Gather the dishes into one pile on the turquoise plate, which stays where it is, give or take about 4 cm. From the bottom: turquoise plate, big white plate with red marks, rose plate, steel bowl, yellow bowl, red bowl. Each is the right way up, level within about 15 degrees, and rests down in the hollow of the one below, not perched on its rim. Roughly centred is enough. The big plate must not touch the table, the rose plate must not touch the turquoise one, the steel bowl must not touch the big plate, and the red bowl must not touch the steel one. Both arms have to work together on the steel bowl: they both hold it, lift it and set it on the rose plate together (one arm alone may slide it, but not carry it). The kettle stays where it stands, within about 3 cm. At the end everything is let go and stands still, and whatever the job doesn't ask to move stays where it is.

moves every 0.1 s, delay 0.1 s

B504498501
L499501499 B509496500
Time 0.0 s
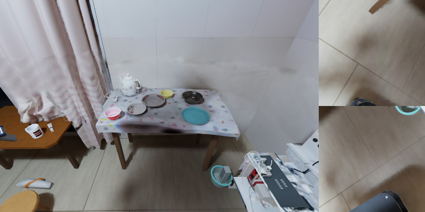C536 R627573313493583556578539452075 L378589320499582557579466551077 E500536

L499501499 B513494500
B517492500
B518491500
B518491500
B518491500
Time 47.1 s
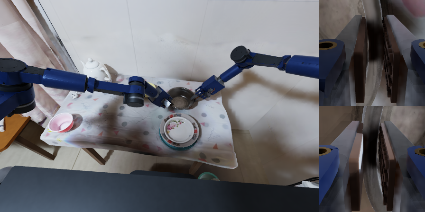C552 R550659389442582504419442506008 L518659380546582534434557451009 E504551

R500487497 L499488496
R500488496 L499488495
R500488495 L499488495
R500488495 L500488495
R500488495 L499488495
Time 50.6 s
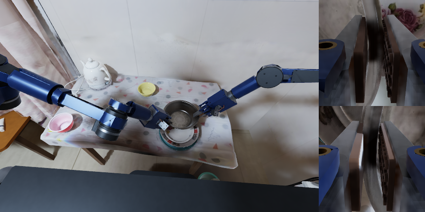C552 R545644348443582504418442505008 L512645339546582534434557452009 E504551

R499500487 L499500486
R498500487 L498500487
R499502488 L498502488
R499504488 L499504488
R499507490 L499507490
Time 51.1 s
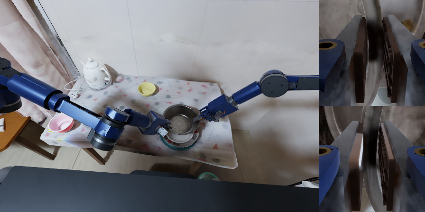C552 R544645341442582504418442505008 L512646332546582534434557452009 E504551

R499509492 L499509492
R500510495 L499510494
R500511497 L500511497
R500510498 L500510498
R499509498 L499509499
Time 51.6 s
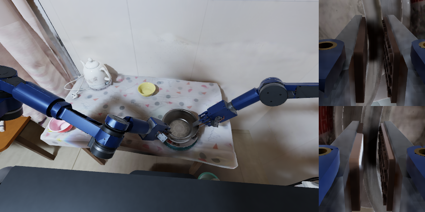C552 R544650338442582504419442505008 L511651329546582534434557452009 E504551

R500508498 L500508499
R500507499 L500508499
R500507500 L500507500
R500506499 L499506500
R500503499500500500517 L499503500500500500516
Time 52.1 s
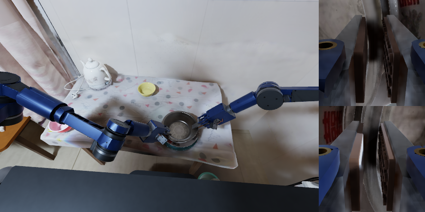C552 R544654337442582504419442505008 L511655328546582534434557452009 E504551

R500501500500500500517 L500501500500500500516
R500500500500500500513 L500500500500500500512
hold
hold
hold
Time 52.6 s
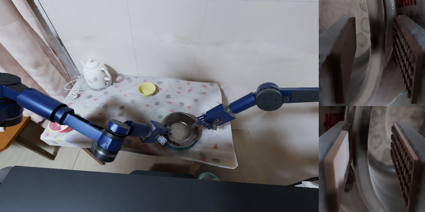C552 R544654337442582504419442505023 L511655328546582534434557452023 E504551

hold
R502496500 L498496499
R505493500 L496493497
R507491500 L495491496
R506490500 L495490497
R505490500 L496490498
R505489500 L496490497
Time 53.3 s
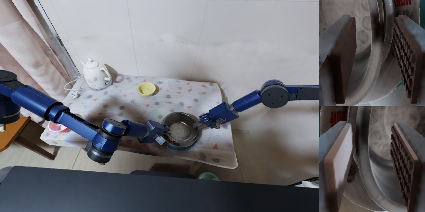C552 R546651337442582504419442506023 L509651326546582534434557452023 E504551

R505489501 L496489498
R505488501 L497488498
R504488500 L497488499
R503488500 L497488498
R503489501500500500527 L497489498500500500527
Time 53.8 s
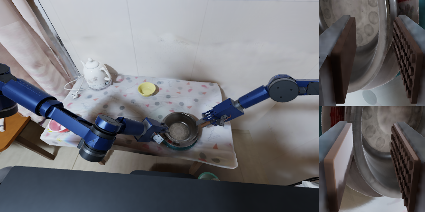C552 R548645337442582504419442506023 L508645325546582534434557452023 E504551

R504489501500500500527 L498489498500500500527
R502493500500500500518 L499493500500499500518
R501498501 L500498500
hold
hold
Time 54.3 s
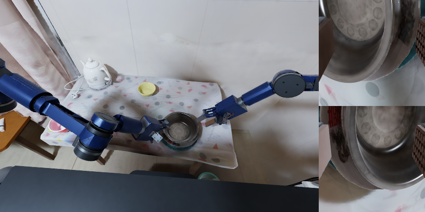C552 R549641337442582504419442506049 L507642325546582534434557452049 E504551

hold
L497503509500499501500
L489513533499495504500
L479522563498489507500
L468525585497484508500
L459520598497481507500
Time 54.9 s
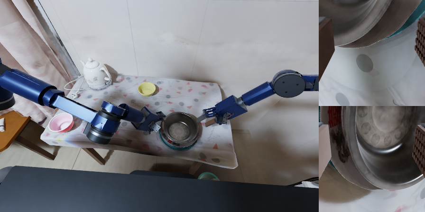C552 R549641337442582504419442506049 L500649343536586536436551443049 E504551

L454512600496479504500
L452504598496479501500
L455496586498481499500
L464492565499485498500
L478493539499491498500
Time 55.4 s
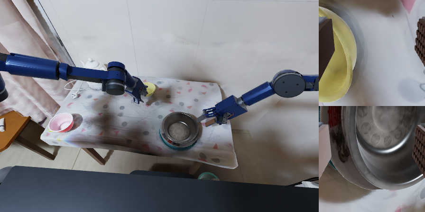C552 R549641337442582504419442506049 L476653391519590540459544420049 E504551

L491496515500497499500
L498499503
hold
hold
hold
L501505502500500501477
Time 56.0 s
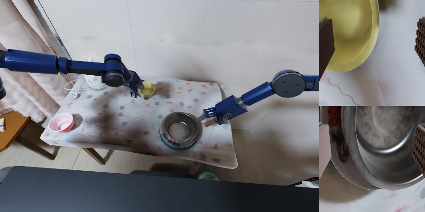C552 R549641337442582504419442506049 L472651398518590540464544418049 E504551

L502510504500500501477
R503496500 L503511505500500500485
R506493499 L503511504
R507492500 L502511504
R508492500 L502511504
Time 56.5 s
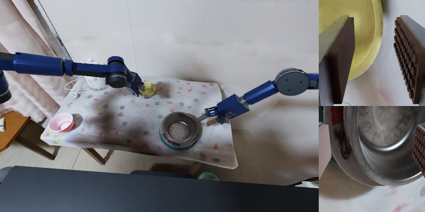C552 R551639337442582504419442506049 L473656400517590540464544418025 E504551

R508492501 L502511504
R507492501 L502510504
R507492500 L502509503
R508492500 L502509503
R508492501 L502507503
